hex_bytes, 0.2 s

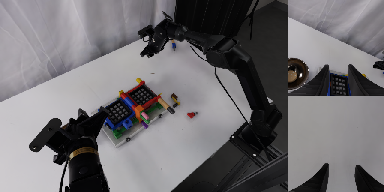R 39 620 752, -19 90 40, 79 -10 61, 38. L -168 407 242, -36 36 86, 70 -51 51, 26. Camera 697, 0 79 61, 100 0 0

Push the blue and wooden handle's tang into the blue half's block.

80B93886378682791B9D2800800800800800800BEF
